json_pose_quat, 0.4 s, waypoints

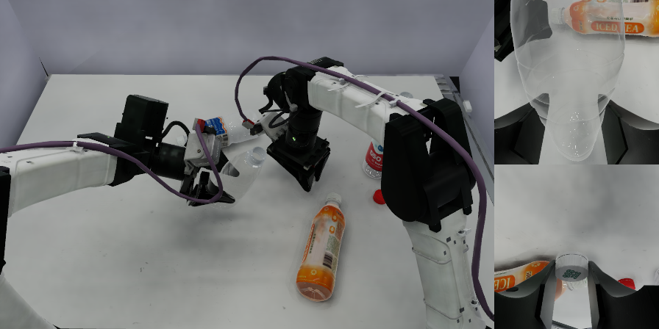R 365 -122 61, 0 3 -100, 79 -62 -2, 29. L 300 36 135, -3 -95 -32, -98 9 -19, 51. Camera -115 4 709, 63 0 -78, 0 -100 0
{"right": {"position": [0.365, -0.122, 0.061], "rotation": [0.012, -0.899, -0.437, -0.006], "gripper": 0.029}, "left": {"position": [0.300, 0.036, 0.135], "rotation": [0.378, 0.505, -0.636, 0.445], "gripper": 0.051}}

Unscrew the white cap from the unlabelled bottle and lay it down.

{"right": {"position": [0.365, -0.129, 0.031], "rotation": [0.004, -0.906, -0.422, 0.012], "gripper": 0.000}, "left": {"position": [0.305, 0.035, 0.149], "rotation": [0.397, 0.515, -0.607, 0.458], "gripper": 0.011}}
